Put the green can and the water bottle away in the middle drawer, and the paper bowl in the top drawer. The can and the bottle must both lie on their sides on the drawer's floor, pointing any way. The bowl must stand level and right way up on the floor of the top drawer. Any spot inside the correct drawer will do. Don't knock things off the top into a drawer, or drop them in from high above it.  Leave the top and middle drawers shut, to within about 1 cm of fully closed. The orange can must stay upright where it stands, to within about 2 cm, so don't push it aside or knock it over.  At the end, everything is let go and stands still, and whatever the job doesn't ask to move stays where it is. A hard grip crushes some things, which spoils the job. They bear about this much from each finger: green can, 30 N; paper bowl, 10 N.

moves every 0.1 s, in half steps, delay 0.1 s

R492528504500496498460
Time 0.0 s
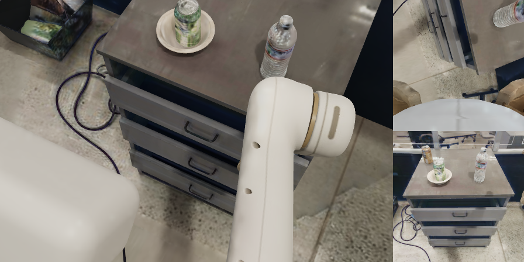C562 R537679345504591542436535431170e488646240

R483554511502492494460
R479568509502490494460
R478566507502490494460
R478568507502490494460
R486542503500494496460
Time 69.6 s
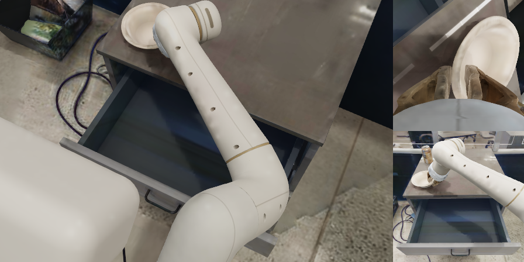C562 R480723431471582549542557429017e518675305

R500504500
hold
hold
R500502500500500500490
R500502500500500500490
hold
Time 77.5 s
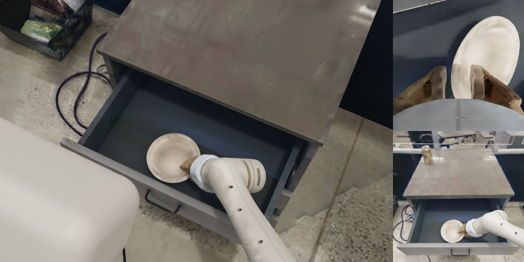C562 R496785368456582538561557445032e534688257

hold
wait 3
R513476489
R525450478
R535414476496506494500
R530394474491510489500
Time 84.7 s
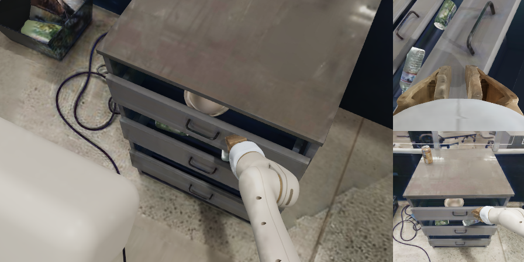C562 R525766382475564573520577439028e529684246

R469440424498500498522
R476444431500502498509
R480456441
R490478465
R497494484
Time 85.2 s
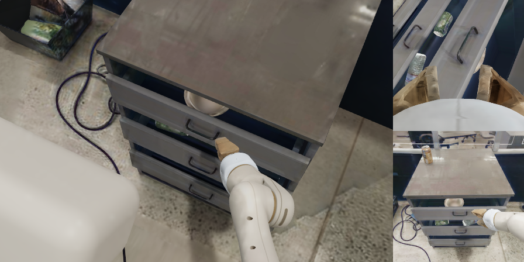C562 R519753369475564573520577440059e518677232

R496502494
R496504494
R496504494
R496504496
R498502498
hold
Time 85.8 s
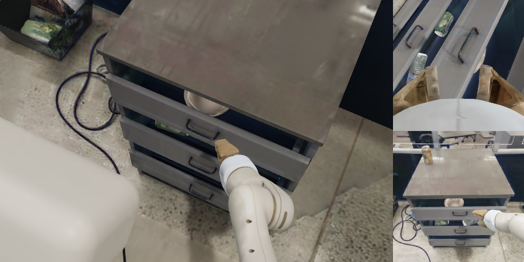C562 R518753368476564573520577439059e516677230

hold
hold
hold
hold
hold
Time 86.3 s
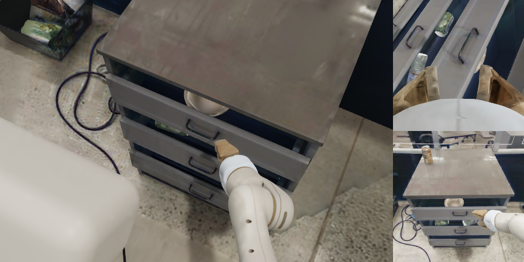C562 R518753367475564573520577439059e516677230

hold
hold
hold
hold
hold
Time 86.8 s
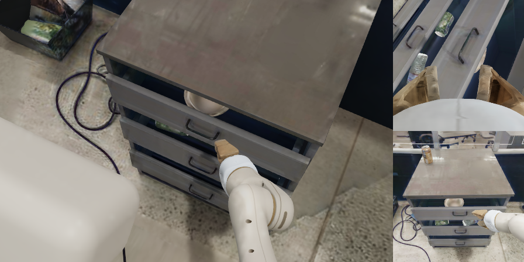C562 R518753367475564573520577439059e516677230

done
